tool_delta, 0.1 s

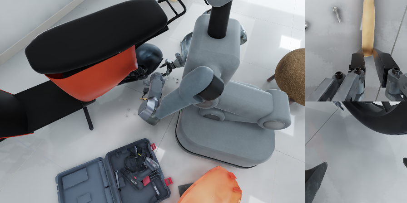R 69 1139 971, -80 60 -2, 0 2 100, 101. L -7 1213 730, -13 99 4, 25 0 97, 15. Camera 1244, 0 86 51, 100 -1 0

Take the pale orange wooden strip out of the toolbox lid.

L497500505500500500485
